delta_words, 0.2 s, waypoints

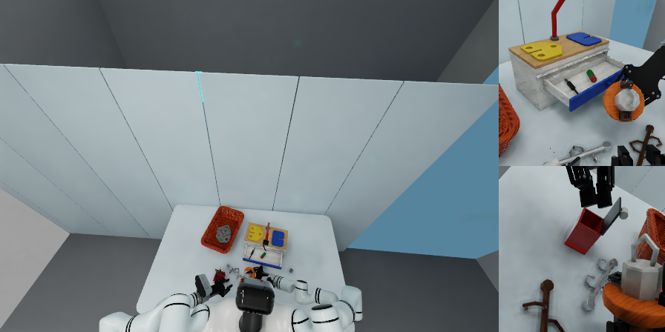R 42 1248 317, -66 65 37, 5 -44 89, 30. L -91 1203 255, 70 57 43, 57 -8 -82, 27. Camera 1340, 1 73 68, 100 -2 0

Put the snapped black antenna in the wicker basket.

R left 16 down 12 near 1 tipaway 2 ccw 1 tipright 4 close 29 L right 0 tipaway 0 close 1
